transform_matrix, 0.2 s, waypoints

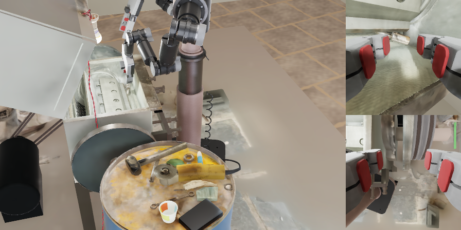R 427 -254 171, 38 15 -92, 35 -94 -1, 90. L 376 -38 0, 17 -47 -87, 30 -81 50, 61. Base. Head 24 60. Camera -114 2079 1378, 8 -79 -61, -99 -10 0
right matrix: 0.860 0.346 0.376 0.427 0.314 -0.938 0.145 -0.254 0.403 -0.007 -0.915 0.171; gripper: 0.090
left matrix: 0.940 0.296 0.169 0.376 0.341 -0.815 -0.469 -0.038 -0.002 0.498 -0.867 0.000; gripper: 0.061
base: 0.000 0.000 0.000
head: 0.418 1.046

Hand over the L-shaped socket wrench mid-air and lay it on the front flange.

right matrix: 0.860 0.345 0.375 0.427 0.313 -0.938 0.145 -0.254 0.402 -0.008 -0.916 0.171
left matrix: 0.940 0.296 0.168 0.375 0.341 -0.815 -0.469 -0.039 -0.001 0.498 -0.867 -0.002
